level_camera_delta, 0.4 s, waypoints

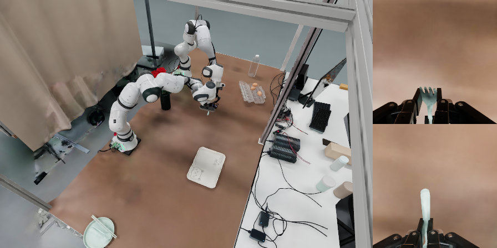R 198 1223 1203, 7 97 24, -95 0 30, 9. L 220 1231 1269, -13 90 -41, 95 0 -31, 25. Camera 1378, 0 76 65, 100 0 0

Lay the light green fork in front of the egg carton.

R500500500500500500526 L500500502500500500475
